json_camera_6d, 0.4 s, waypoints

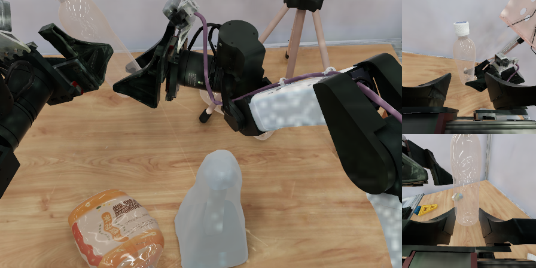R -123 -99 757, -98 -21 6, 18 -64 74, 55. L -180 -117 676, 28 -76 58, 82 -12 -55, 90. Camera 707, 0 -65 -76
{"right": {"position": [-0.123, -0.099, 0.757], "rotation": [0.118, -0.736, -0.667, 0.181, -0.644, 0.743], "gripper": 0.055}, "left": {"position": [-0.180, -0.117, 0.676], "rotation": [-0.492, -0.633, -0.598, 0.825, -0.119, -0.553], "gripper": 0.090}}

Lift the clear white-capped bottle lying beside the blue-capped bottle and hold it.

{"right": {"position": [-0.122, -0.108, 0.747], "rotation": [0.145, -0.702, -0.697, 0.183, -0.674, 0.716], "gripper": 0.014}, "left": {"position": [-0.179, -0.117, 0.676], "rotation": [-0.489, -0.637, -0.595, 0.825, -0.116, -0.554], "gripper": 0.090}}
